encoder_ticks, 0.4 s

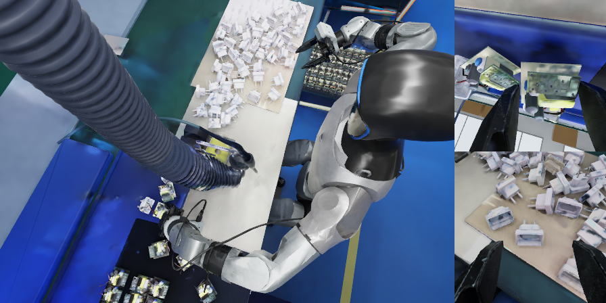R joints 54 -65 -14 15 64 -32 59, 125 -348 102, 74 42 -52, 49 -87 -1, 56. L joints -53 63 -54 33 93 -35 8, 387 242 27, 61 -24 -75, 8 97 -24, 43. Camera 194 236 758, 10 -30 -95, -95 -30 0
2658,1305,1889,2221,2776,1689,2714,56,1443,2767,1429,2426,3104,1647,2138,43

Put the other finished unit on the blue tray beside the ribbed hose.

2658,1305,1889,2221,2776,1689,2714,57,1437,2764,1425,2426,3109,1648,2137,0
